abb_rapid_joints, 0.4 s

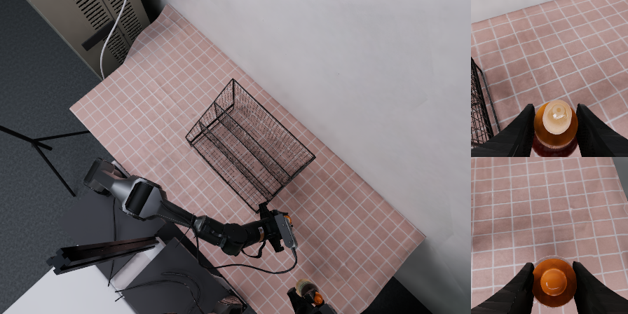R joints -56 56 -41 33 55 -59, 213 -416 214, 60 -9 -80, -15 -99 -1, 30. L joints -70 133 -119 43 46 -65, 313 -227 159, 67 -34 -66, -44 -90 2, 31. Camera 195 -129 1066, 16 16 -97, 70 -71 0
T_ROB_R: MoveAbsJ [-56.4,56.2,-41.2,33.5,55.5,-59.5], vmax, fine, tool0;
T_ROB_R: g_MoveTo 29.6;
T_ROB_L: MoveAbsJ [-70.2,132.7,-118.6,42.7,46.4,-64.9], vmax, fine, tool0;
T_ROB_L: g_MoveTo 31.2;

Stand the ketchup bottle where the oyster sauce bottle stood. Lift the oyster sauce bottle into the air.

T_ROB_R: g_MoveTo 16.0;
T_ROB_L: MoveAbsJ [-69.0,134.2,-118.1,44.4,44.8,-65.2], vmax, fine, tool0;
T_ROB_L: g_MoveTo 16.9;
